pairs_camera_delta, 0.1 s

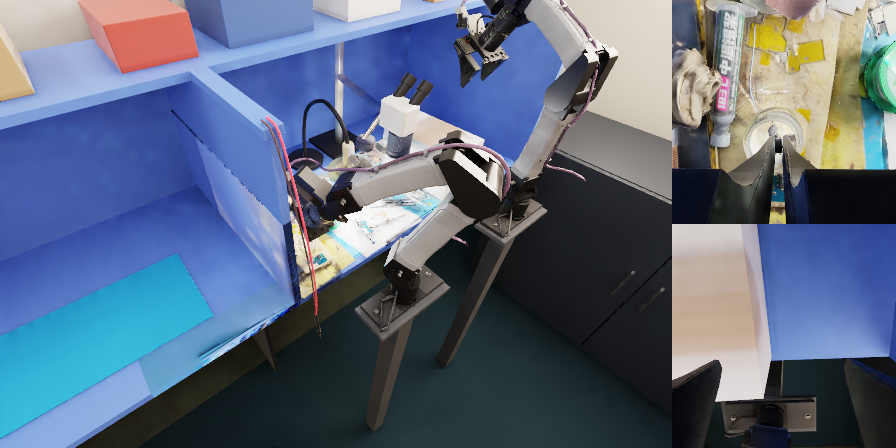R 394 -420 1012, -30 34 89, 81 -41 43, 87. L -74 28 908, -40 16 90, 79 -43 43, 5. Camera 713, 0 -72 -70

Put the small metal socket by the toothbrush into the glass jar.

R: position x=+0 y=+0 z=+0 rotation rx=+0.1 ry=+0.0 rz=+0.1 | L: position x=-5 y=+0 z=-2 rotation rx=-0.6 ry=-0.5 rz=+0.1 grip=-5
